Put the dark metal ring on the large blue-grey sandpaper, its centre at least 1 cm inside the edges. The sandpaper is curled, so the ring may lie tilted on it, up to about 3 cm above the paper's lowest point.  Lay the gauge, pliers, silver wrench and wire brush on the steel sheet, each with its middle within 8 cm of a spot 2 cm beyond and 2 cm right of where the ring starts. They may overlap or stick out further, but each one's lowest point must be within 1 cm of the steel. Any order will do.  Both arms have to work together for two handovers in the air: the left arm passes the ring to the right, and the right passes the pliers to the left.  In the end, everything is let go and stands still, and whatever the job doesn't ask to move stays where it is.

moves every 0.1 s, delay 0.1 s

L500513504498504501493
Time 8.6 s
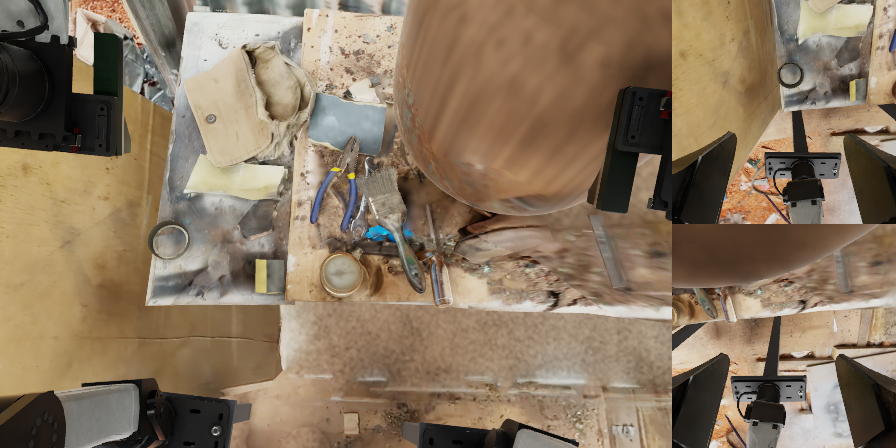C571 R579617296506590543599501485087 L440620314504590544600499493087

L499525507496508503493
L498538509494512504495
L498542510495515505500
L498542511496516505500
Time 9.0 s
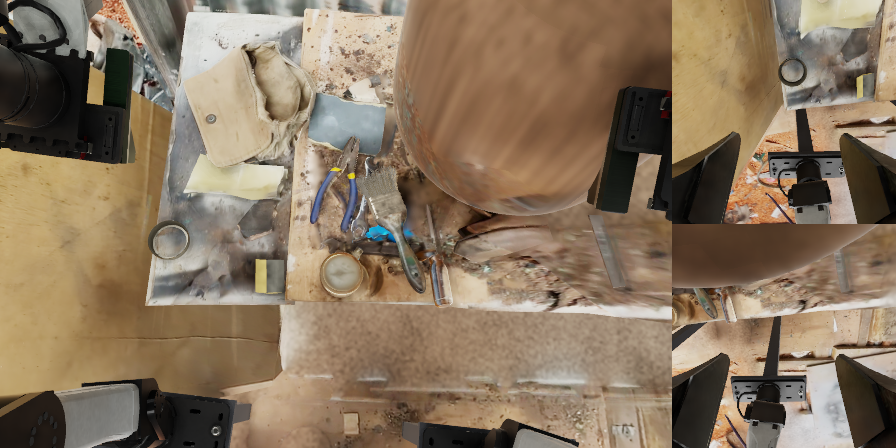C571 R579617296506590543599501485087 L440628315505592538599500488081

L499541510496518505500
L501541509497518504500
L502542507497519504500
L502544504496519503500
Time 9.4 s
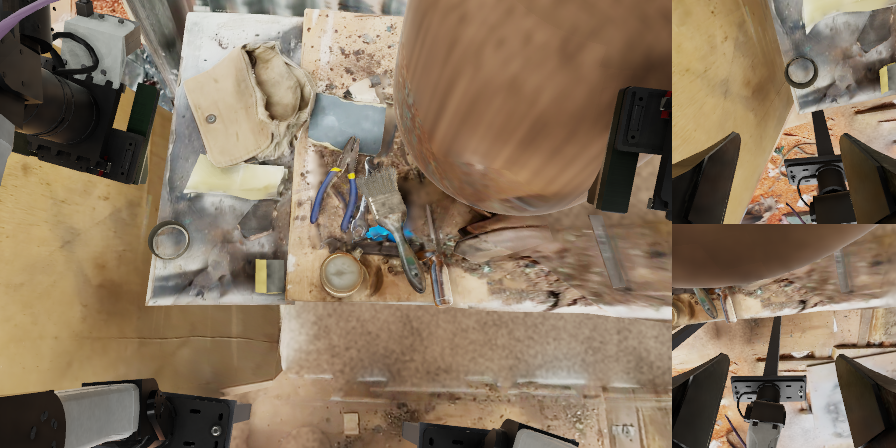C571 R579617296506590543599501485087 L439642316505595531597503474081

L502544501496519502500
L503544500496518502500
L504544496496519501500
L505543494496519501500
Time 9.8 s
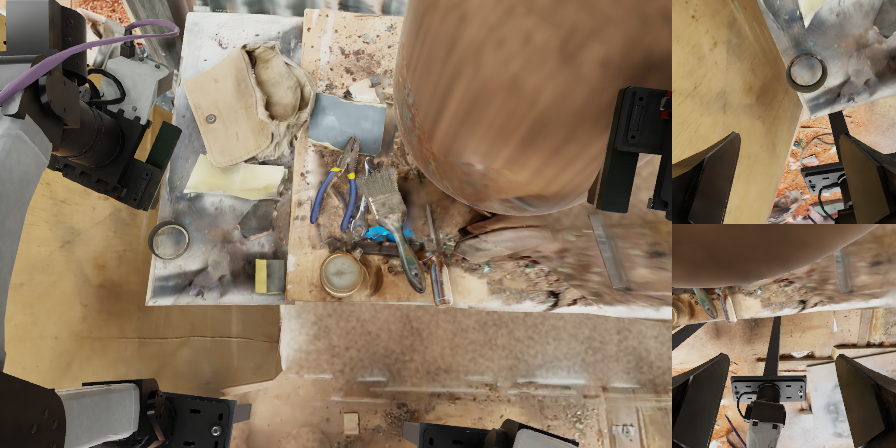C571 R579617296506590543599501485087 L439657315506597524592504460081

L505540493496518501500
L505528496497514500500
L504523496498513499500
L504520494498511499500
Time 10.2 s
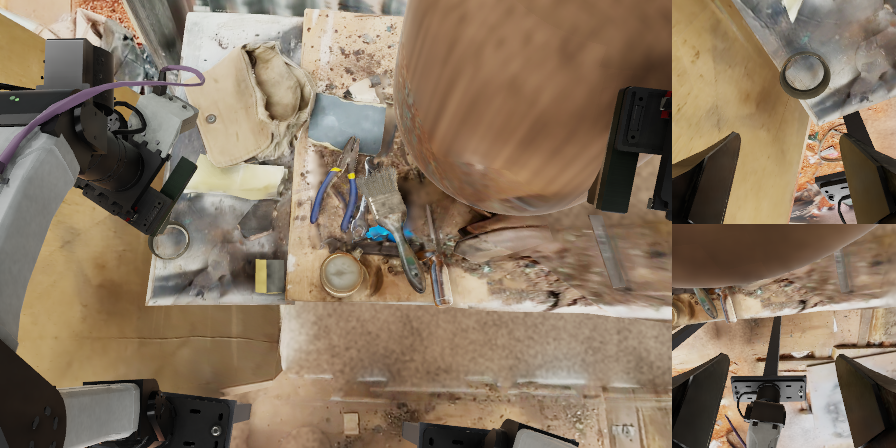C571 R579617296506590543599501485087 L439669313507598519585504448081

L505521490497511499500
L505519490497509499500
L505515492497509499500
L505512493497508498500
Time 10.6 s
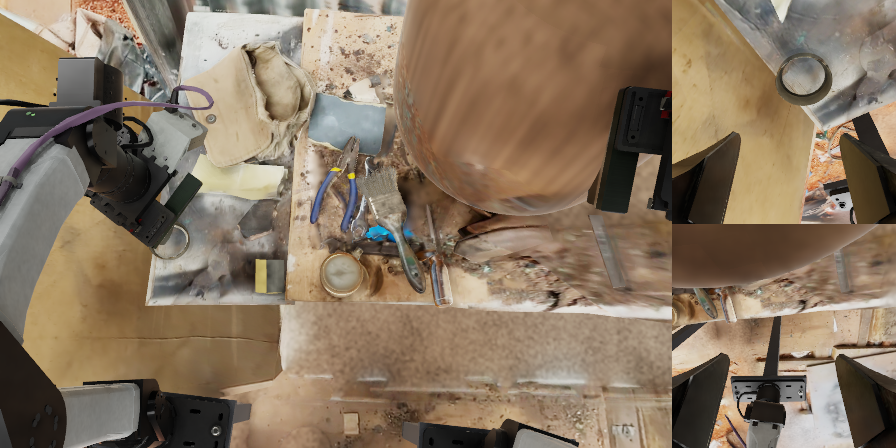C571 R579617296506590543599501485087 L439674311508598516582503443081

L505511493497507498500
L505512491497507498500
L505512490496506498500
L505511491496506498500
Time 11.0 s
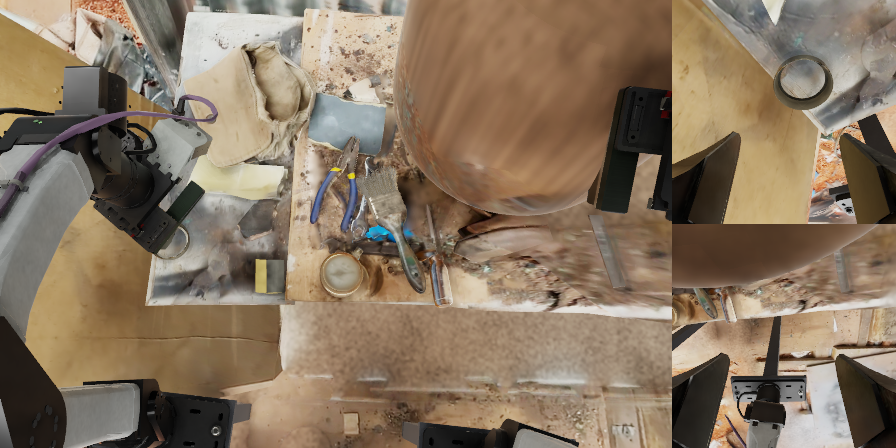C571 R579617296506590543599501485087 L439677310508598516579503439081

L505508493497505498500
L505506493497504498500
L505505493496504498500
L506504493496504498500
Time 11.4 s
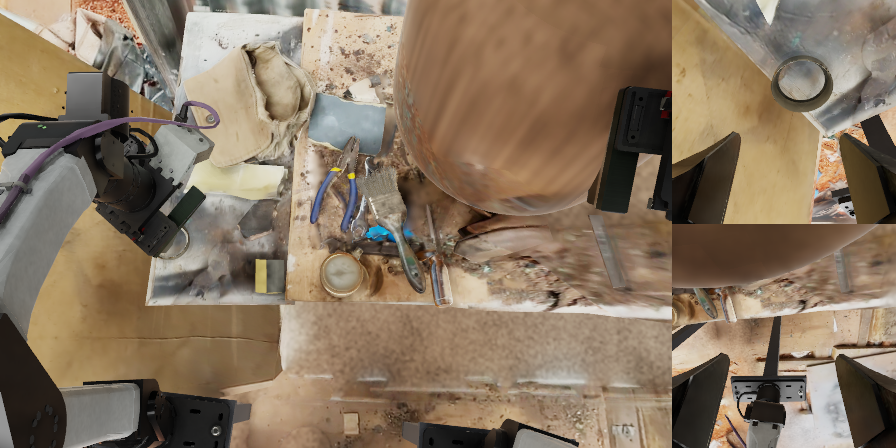C571 R579617296506590543599501485087 L439678310508598516578503438081

L505504493496504498500
L505504493496503498500
L504503493497503498500
L504502494498502499500
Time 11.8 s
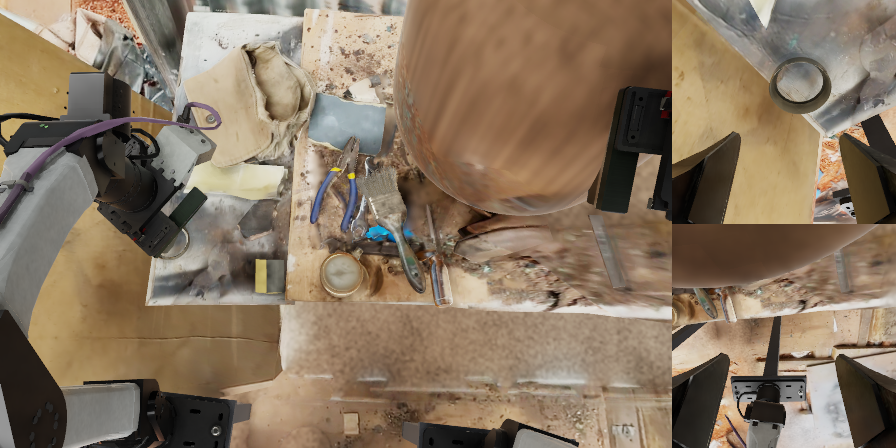C571 R579617296506590543599501485087 L440679310510598515577502436081

L502501495
L501500496
L500500497
L500500497
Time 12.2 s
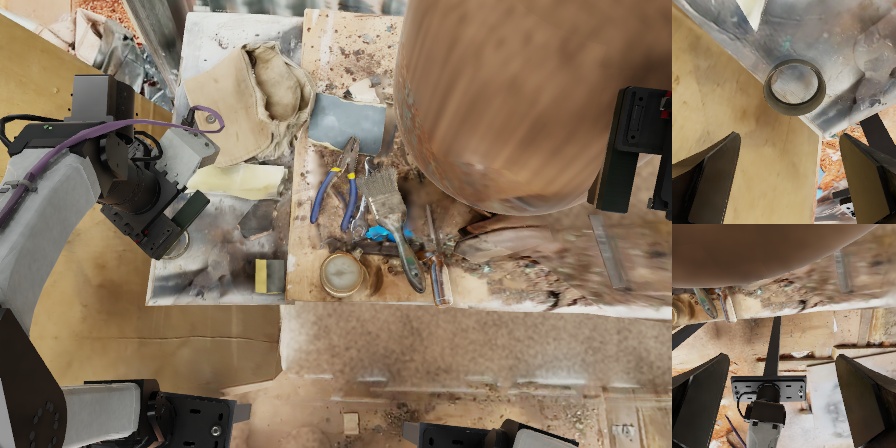C571 R579617296506590543599501485087 L441680309510599514576501435081

L500500497
L500499497
L500499498
L500499498
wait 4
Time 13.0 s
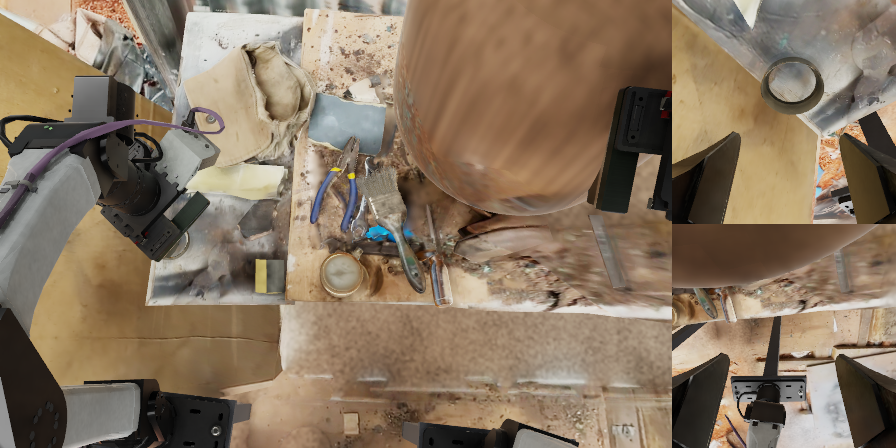C571 R579617296506590543599501485087 L441680308510599513576501435081

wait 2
L502509503
L505519505
L506531508
L506538513
L503534515503498500500
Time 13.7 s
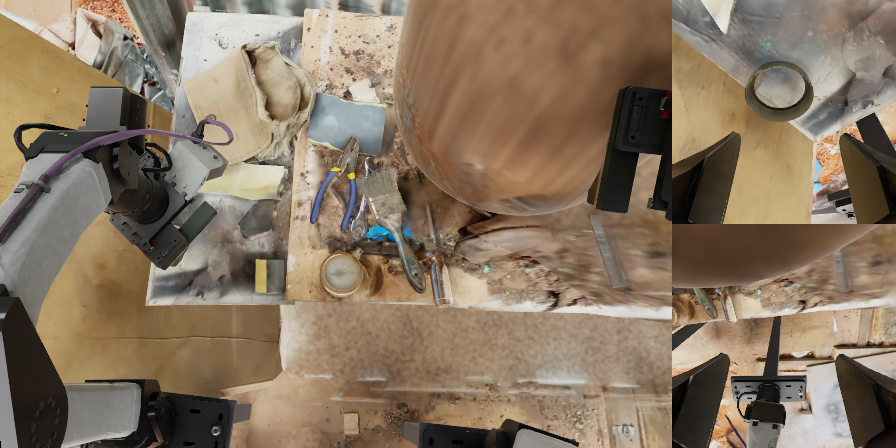C571 R579617296506590543599501485087 L443687306511599508575498434081

L501526517505498500500
L499517518506497500500
L499513516506498500500
L499509513504498500500
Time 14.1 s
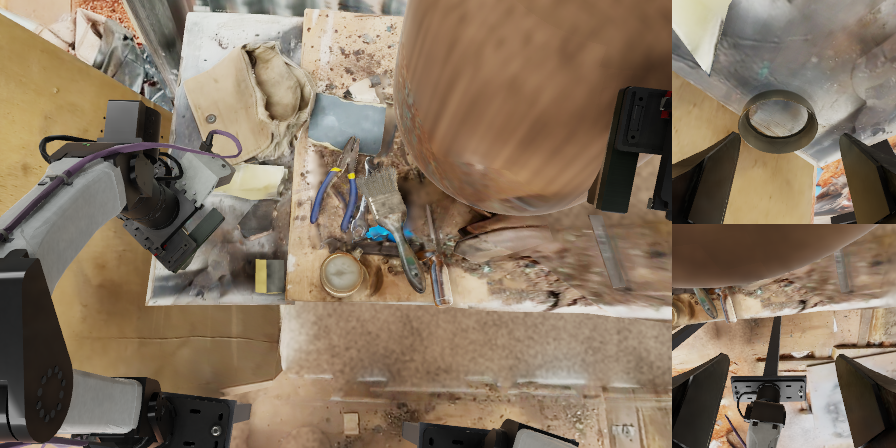C571 R579617296506590543599501485087 L443692307511599509575498434081

L499507511503498500500
L499505510503498500500
L499505509503498500500
L499505509503498500500
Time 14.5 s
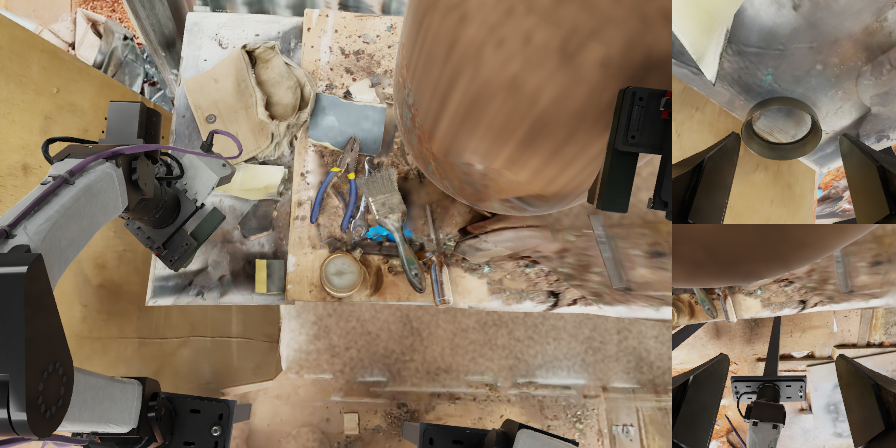C571 R579617296506590543599501485087 L443693308511599511575499434081

L499505508503498500500
L499504507502498500460
L499503504501499500460
L499501503501499501460
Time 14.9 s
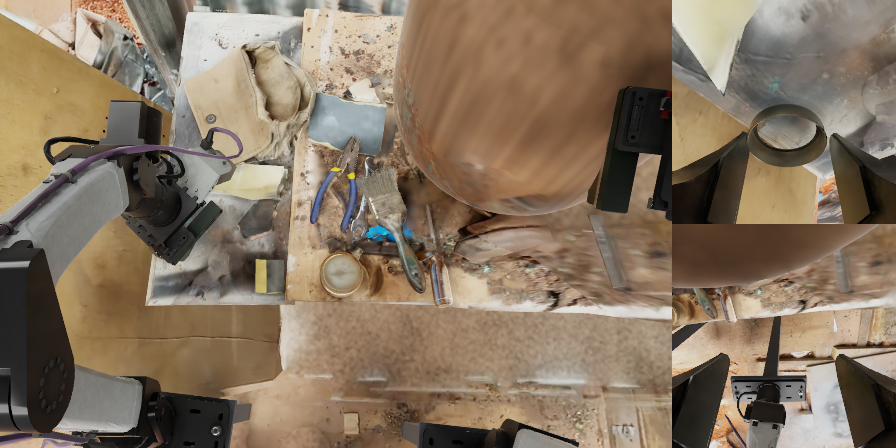C571 R579617296506590543599501485087 L443694310511599512576500435062

L499501501500499501460
L499501501500499501460
L499501501500500501460
L500491501
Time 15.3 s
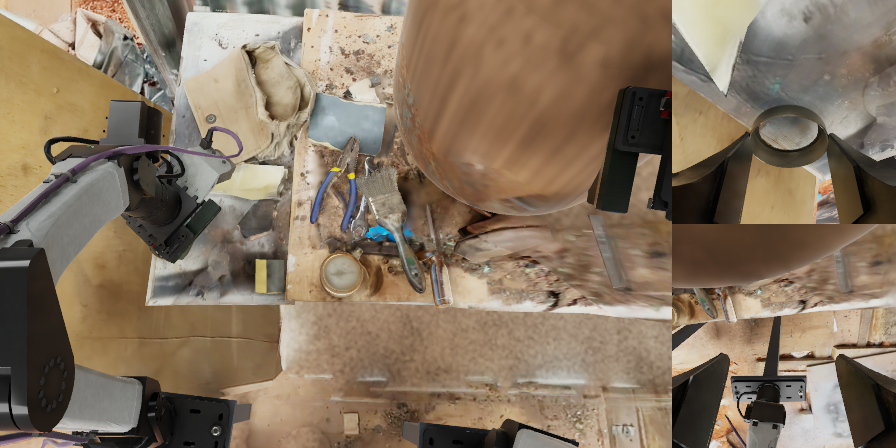C571 R579617296506590543599501485087 L443694310511599512576500435059

L501482501
L504466501
L507451502
L506456501
L504467496
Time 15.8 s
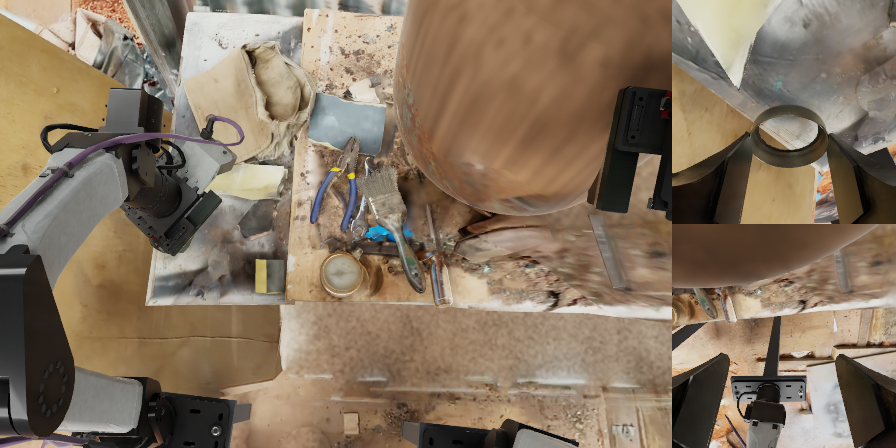C571 R579617296506590543599501485087 L445687313511598515576501435059

L501481491
L500486490
L500486494
L500486496
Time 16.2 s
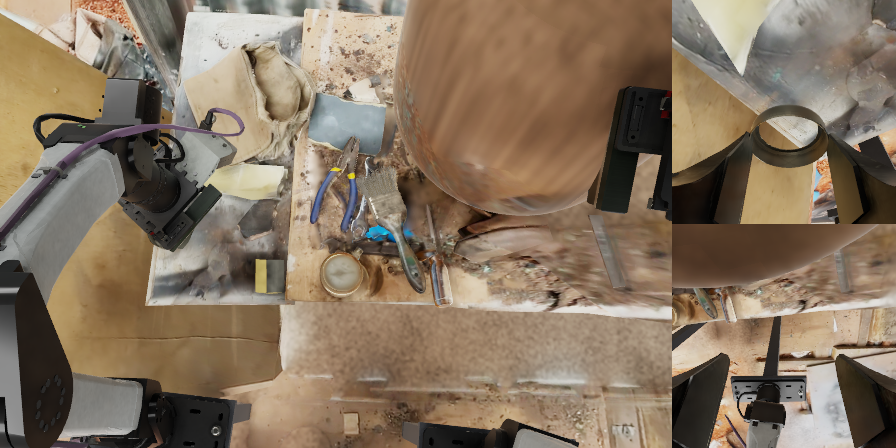C571 R579617296506590543599501485087 L445685311511599513577500436059

L500487498
L500489500
L500495500
hold
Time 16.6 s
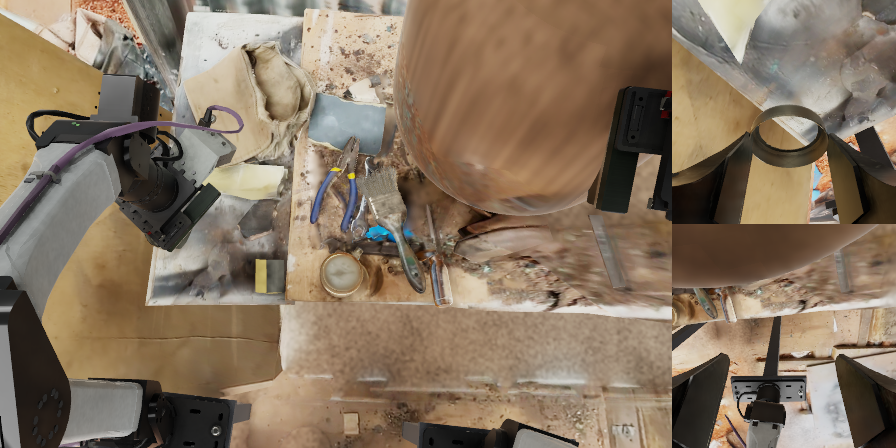C571 R579617296506590543599501485087 L445682311511599513576500435059

hold
hold
hold
R485500500501499504460 L503498505503497497490
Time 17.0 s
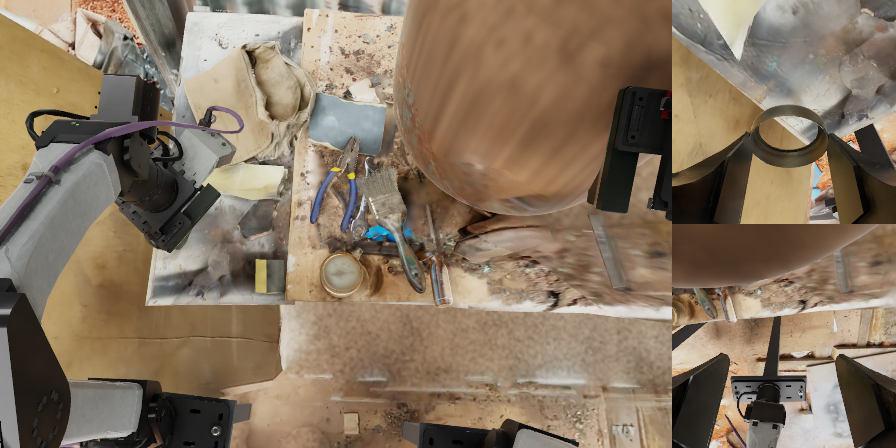C571 R579617296506590543599501485087 L445682310510599513576500435059

R471500499502499508460 L505496509506495495490
R458499497502499513460 L508494513509492492490
R451496494503499515482 L510492516512490490490
R449492491503500517489 L513492518514490488490
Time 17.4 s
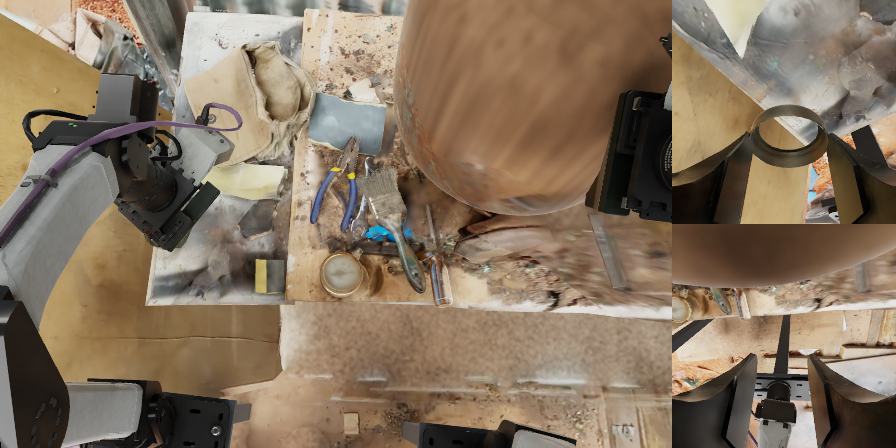C571 R572619297500591542599506487036 L446680311511598516578501438059

R460493491503501514500 L512496515511492490490
R460493490502502515500 L511498514510492489490
R457494489500501516500 L512498514510491488490
R450493488500500518500 L513496515512491486490
